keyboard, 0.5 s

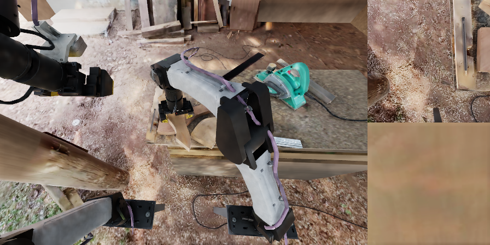R -42 467 308, 0 100 -1, 97 0 23, 80. L -249 236 247, 4 88 48, 100 -2 -4, 94. Camera 545, -2 85 52, 100 3 0

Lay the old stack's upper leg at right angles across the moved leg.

R> f14 x41
